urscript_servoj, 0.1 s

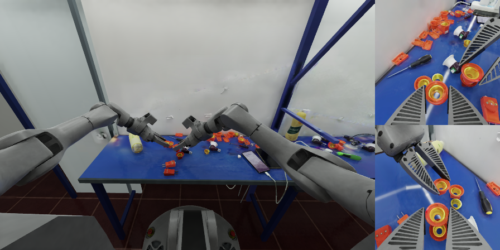R joints -39 -23 -45 -92 23 -61 33, 371 86 81, 34 61 -71, 87 -49 -1, 45. L joints 32 44 49 -66 -23 27 -60, 421 162 67, 31 -62 -72, -89 -45 1, 45. Base. Camera -240 26 569, 87 1 -50, 2 -100 1
servoj([-0.6881, -0.4049, -0.7853, -1.5984, 0.4068, -1.0625, 0.5804]) # right
rq_move(159) # right
servoj([0.5642, 0.7686, 0.8601, -1.1536, -0.3976, 0.4747, -1.0497]) # left
rq_move(160) # left
set_base([0.000, 0.000, 0.0000])

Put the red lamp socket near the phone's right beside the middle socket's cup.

servoj([-0.6854, -0.3219, -0.8121, -1.5339, 0.3879, -1.0493, 0.5358]) # right
rq_move(255) # right
servoj([0.5656, 0.7454, 0.8714, -1.0593, -0.3844, 0.3947, -1.0579]) # left
rq_move(255) # left
set_base([0.000, 0.000, -0.0003])
